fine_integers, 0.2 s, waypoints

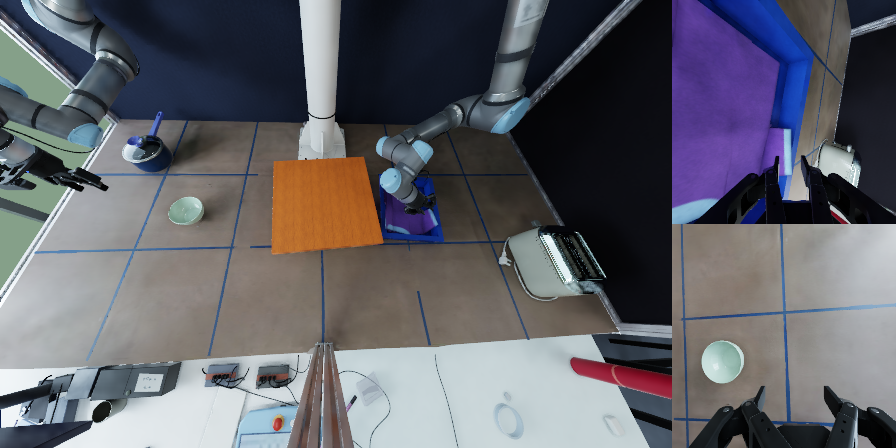R 423 -826 201, -1 7 -100, -5 -100 -7, 87. L 477 467 92, 5 75 -65, -10 66 75, 36. Camera 861 -1 815, -41 7 -91, 5 100 5
42281,-82571,20051,-30737,771,200,8708,47715,46700,9235,-1035,27797,12632,3644

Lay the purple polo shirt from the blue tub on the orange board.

42282,-82571,20053,-30737,771,199,8708,47343,47568,8300,-971,27362,13011,3638
